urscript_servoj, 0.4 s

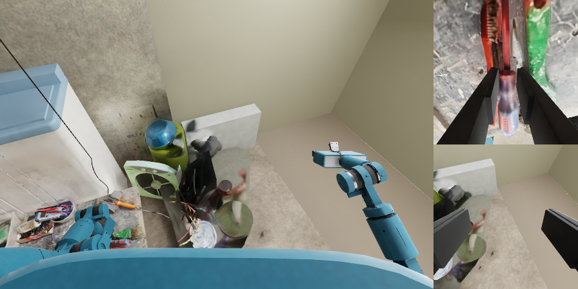R joints 115 -86 72 90 -6 -67 -160, 598 -433 436, 75 -4 -66, -2 -100 3, 72. L joints -107 -95 63 -40 14 54 -72, 366 518 44, 0 0 -100, 100 -2 0, 19. Torso joints 290. Base. Camera 62 -2 1102, 66 1 -75, 1 -100 -1
servoj([2.0040, -1.5001, 1.2609, 1.5760, -0.1031, -1.1728, -2.7922]) # right
rq_move(0) # right
servoj([-1.8632, -1.6526, 1.0950, -0.6924, 0.2490, 0.9345, -1.2592]) # left
rq_move(189) # left
set_torso([0.290])
set_base([0.000, 0.000, 0.0000])

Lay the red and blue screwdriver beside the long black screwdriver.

servoj([-1.8535, -1.6655, 1.0716, -0.7895, 0.2507, 1.0113, -1.2212]) # left
rq_move(255) # left
set_base([0.000, 0.000, 0.0007])
